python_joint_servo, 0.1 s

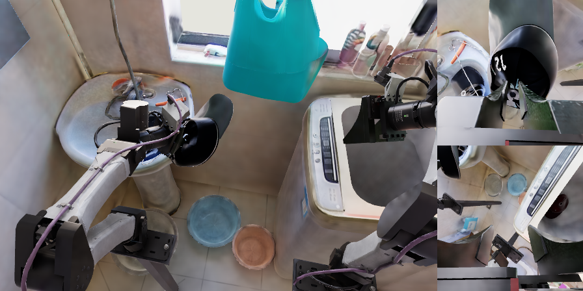R joints -17 86 95 -85 -41 -36, 274 -255 755, 37 57 -73, 48 -79 -37, 69. L joints 1 51 31 -13 28 25, 279 206 633, 75 -46 -48, -58 -81 -12, 21. Camera -200 -7 1288, 58 12 -80, 19 -98 0
right.servo_j([-0.296, 1.496, 1.661, -1.485, -0.715, -0.620])
right.gripper.move(0.069)
left.servo_j([0.011, 0.882, 0.537, -0.234, 0.487, 0.433])
left.gripper.move(0.021)

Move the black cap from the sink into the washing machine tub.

right.servo_j([-0.250, 1.433, 1.636, -1.489, -0.829, -0.583])
left.servo_j([-0.058, 0.863, 0.537, -0.113, 0.574, 0.472])
left.gripper.move(0.000)
